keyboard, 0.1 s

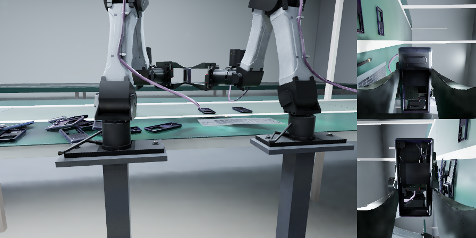R 46 17 937, -88 -3 48, -3 100 0, 54. L 17 16 973, 69 0 73, 0 -100 0, 54. Camera 192, 0 20 98, 100 0 0

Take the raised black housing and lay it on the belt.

R> x41 L> x33
